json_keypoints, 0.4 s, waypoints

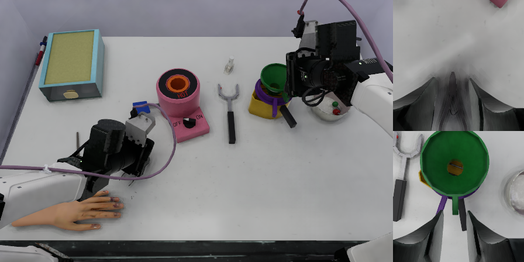R 421 -230 169, 69 12 -71, 18 -98 0, 25. L 301 160 19, 63 -37 -68, -52 -86 -1, 38. Camera -35 16 727, 51 -1 -86, -1 -100 1
{"right": {"points": [337.6, -244.9, 254.4, 416.9, -207.7, 169.3, 425.1, -252.3, 169.5]}, "left": {"points": [225.5, 205.0, 100.8, 286.0, 135.5, 18.6, 315.9, 185.3, 19.1]}}

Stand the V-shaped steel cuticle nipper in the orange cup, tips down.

{"right": {"points": [337.6, -244.9, 254.4, 416.8, -207.0, 169.3, 425.2, -252.9, 169.5]}, "left": {"points": [222.5, 207.1, 96.5, 289.9, 154.4, 11.7, 300.3, 171.5, 11.7]}}
